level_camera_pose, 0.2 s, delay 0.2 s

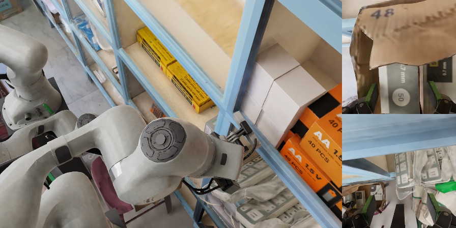R 123 775 297, 40 89 23, 48 1 -87, 88. L -212 1353 636, 22 94 27, 58 10 -81, 87. Camera 1050, 0 87 49, 100 0 0
R531694324540589523548501413088 L447838409522594527558510419087

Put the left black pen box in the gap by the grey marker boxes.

L447842409521594527558510419048
